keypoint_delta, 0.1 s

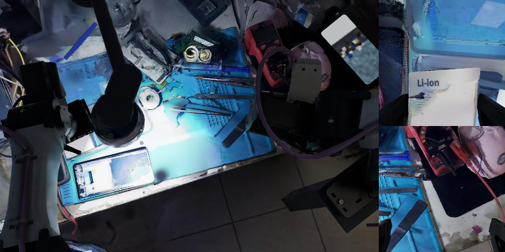R 191 761 227, 1 86 51, 100 3 -7, 89. L -248 825 195, -11 98 19, 90 1 44, 60. Camera 875, 0 97 23, 100 0 0

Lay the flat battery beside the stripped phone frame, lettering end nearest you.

R500500500495500500504500500 L500483500492496506504498512
